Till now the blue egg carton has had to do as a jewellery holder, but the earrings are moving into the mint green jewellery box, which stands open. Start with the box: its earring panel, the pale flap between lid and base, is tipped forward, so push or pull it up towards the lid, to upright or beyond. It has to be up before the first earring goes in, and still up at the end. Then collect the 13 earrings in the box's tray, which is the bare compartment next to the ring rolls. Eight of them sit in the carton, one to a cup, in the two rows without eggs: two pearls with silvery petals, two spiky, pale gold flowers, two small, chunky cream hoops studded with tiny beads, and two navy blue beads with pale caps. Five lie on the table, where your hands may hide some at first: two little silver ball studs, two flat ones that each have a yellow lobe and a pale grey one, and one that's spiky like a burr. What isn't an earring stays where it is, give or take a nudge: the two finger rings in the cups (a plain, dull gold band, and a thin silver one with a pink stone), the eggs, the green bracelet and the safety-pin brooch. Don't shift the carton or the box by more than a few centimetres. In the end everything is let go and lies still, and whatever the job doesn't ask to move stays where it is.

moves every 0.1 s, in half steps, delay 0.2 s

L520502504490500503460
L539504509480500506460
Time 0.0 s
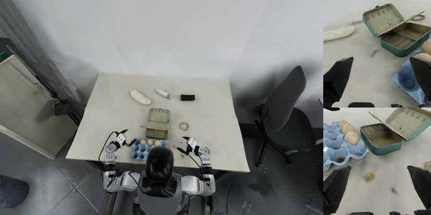C556 R532763358418530549552500586082e565747289 L452757371565522573571518432082e432748293

L559506513473500508460
L567508514469500509460
L571512514465500509463
L565514512465500509479
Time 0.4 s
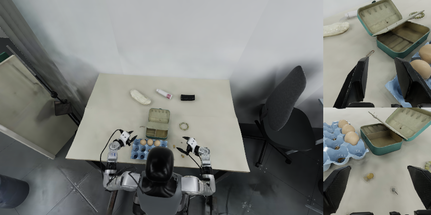C556 R532763358418530549552500586082e565747289 L459757373564531570571513430028e431747295

L543516504473500508500
L533518505479500508500
L529516510484500505500
L531512511486500505500
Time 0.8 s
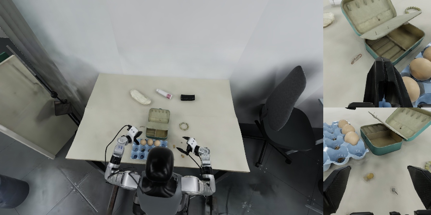C556 R532763358418530549552500586082e565747289 L470758375563546563570504428000e432745304

L521514508488498503500
L517514509492498503500
L513510511
L513508511
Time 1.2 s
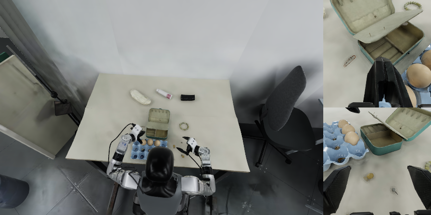C556 R532763358418530549552500586082e565747289 L474760377562551560569500428000e434745309

L511508513
L511506513
L509504513
L505500510
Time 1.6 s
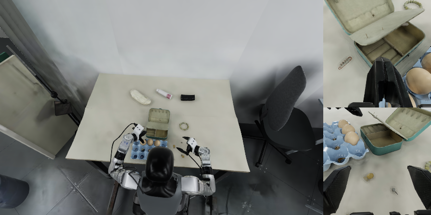C556 R532763358418530549552500586082e565747289 L477762378562552559569499428000e436745310

L503498508
L501496506
L501496506
L501496506
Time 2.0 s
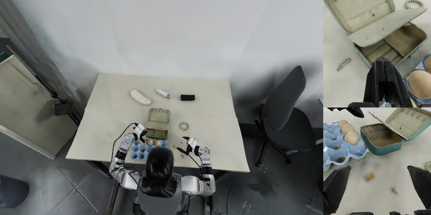C556 R532763358418530549552500586082e565747289 L478763379562553559570499428000e437746311

L500496504
L500496504
L502494504
L502494504
L502494504
L502496504
L500496504
L500496504
L500496504
L500496504
L500496504
L500496504
L500496502
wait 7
L511502513
L520504524
L527510532
